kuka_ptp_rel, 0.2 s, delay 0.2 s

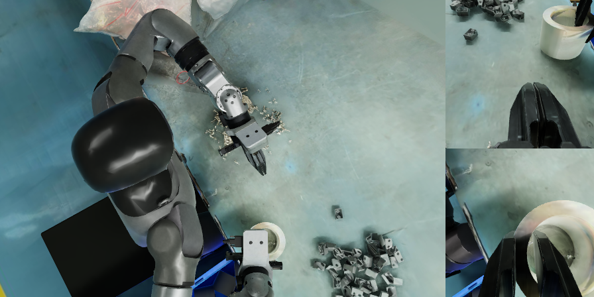R joints 55 -65 -28 -35 32 8 48, 114 -191 46, 30 60 -74, 88 -47 -2, 13. L joints -65 49 -75 -22 -60 17 -14, 199 -83 71, -2 -89 -45, -100 3 0, 0. Camera 39 -204 1212, 9 17 -98, 87 -48 0

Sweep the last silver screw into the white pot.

R: PTP_REL {A1 -0.05, A2 0.07, A3 0.09, A4 -0.05, A5 -0.20, A6 -0.20, A7 0.01}
R: GRIP(37.6)
